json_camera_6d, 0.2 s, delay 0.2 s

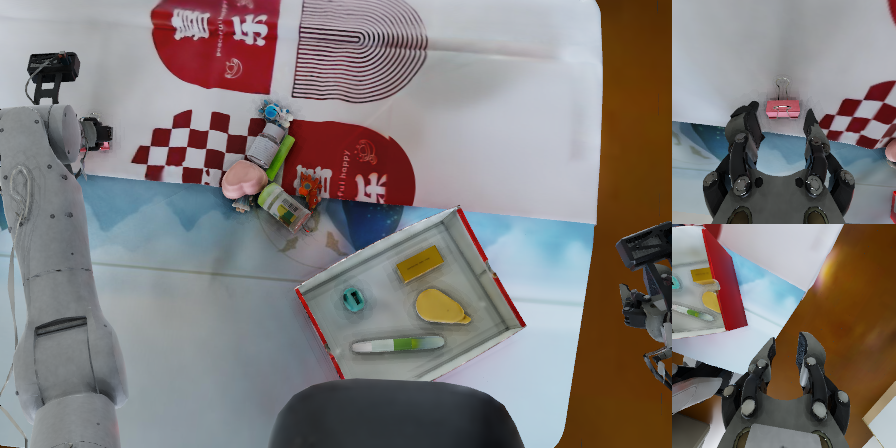R 398 83 1099, -18 -30 94, 93 -35 7, 30. L -388 -140 1300, -2 -12 99, 100 -7 1, 57. Camera 1287, 0 -19 -98
{"right": {"position": [0.398, 0.083, 1.099], "rotation": [-0.309, -0.888, -0.340, 0.934, -0.351, 0.067], "gripper": 0.030}, "left": {"position": [-0.388, -0.140, 1.300], "rotation": [-0.067, -0.991, -0.117, 0.998, -0.069, 0.012], "gripper": 0.057}}

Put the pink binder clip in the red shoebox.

{"right": {"position": [0.398, 0.083, 1.099], "rotation": [-0.310, -0.888, -0.340, 0.934, -0.351, 0.067], "gripper": 0.030}, "left": {"position": [-0.388, -0.139, 1.310], "rotation": [-0.064, -0.991, -0.117, 0.998, -0.066, 0.014], "gripper": 0.056}}
